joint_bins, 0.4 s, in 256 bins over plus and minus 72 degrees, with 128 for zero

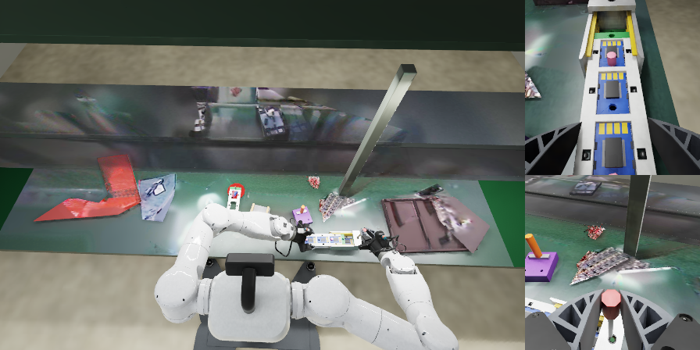R joints -9 24 -33 -100 68 -11 22, 327 -479 183, 81 25 -53, 30 -95 0, 15. L joints 19 -95 35 -69 -78 4 -4, 323 -269 58, 3 -74 -67, -100 -5 0, 70. Camera -96 -41 1377, 51 2 -86, 3 -100 -1

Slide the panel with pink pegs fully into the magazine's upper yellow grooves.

128 128 128 128 128 128 128 0 127 131 129 125 129 127 128 192
